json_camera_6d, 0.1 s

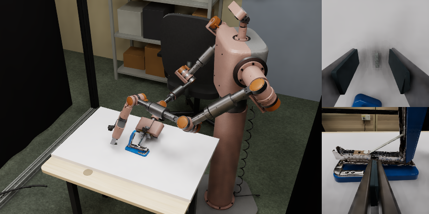R -114 205 1946, -43 75 -50, -89 -26 37, 0. L -263 183 1956, -38 74 55, 10 -56 82, 40. Camera 1294, 0 -83 -56
{"right": {"position": [-0.114, 0.205, 1.946], "rotation": [-0.149, -0.604, -0.783, -0.893, -0.259, 0.369], "gripper": 0.000}, "left": {"position": [-0.263, 0.183, 1.956], "rotation": [-0.920, -0.366, -0.142, 0.097, -0.562, 0.821], "gripper": 0.040}}

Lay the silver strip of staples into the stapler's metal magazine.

{"right": {"position": [-0.116, 0.206, 1.949], "rotation": [-0.153, -0.593, -0.790, -0.893, -0.259, 0.367], "gripper": 0.000}, "left": {"position": [-0.263, 0.187, 1.956], "rotation": [-0.921, -0.361, -0.146, 0.091, -0.562, 0.822], "gripper": 0.037}}
